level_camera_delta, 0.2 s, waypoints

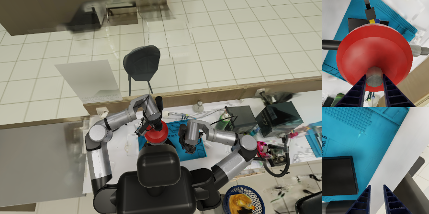R 127 1152 348, 0 100 0, 59 0 -81, 23. L -59 1036 458, 1 100 1, -69 0 72, 30. Camera 1323, -2 86 51, 100 2 0

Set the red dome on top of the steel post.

R500500500500500500499 L500500500500500500470
